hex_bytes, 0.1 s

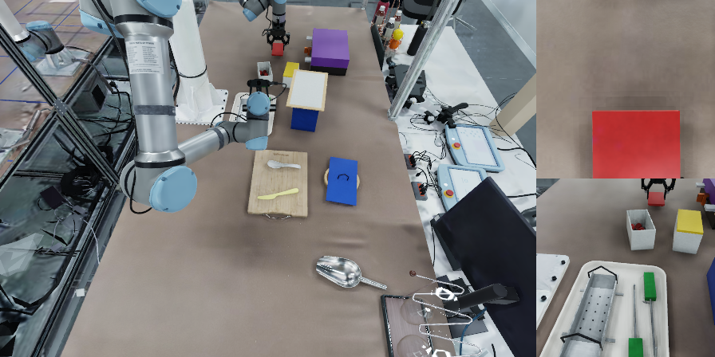R -33 818 928, -2 71 70, 100 1 2, 45. L 67 965 1654, 0 100 0, -100 0 8, 70. Camera 994, 1 82 57, 100 -1 0

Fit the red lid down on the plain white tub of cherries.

8008008008008008007CE88E82172E80D7E17E5A83
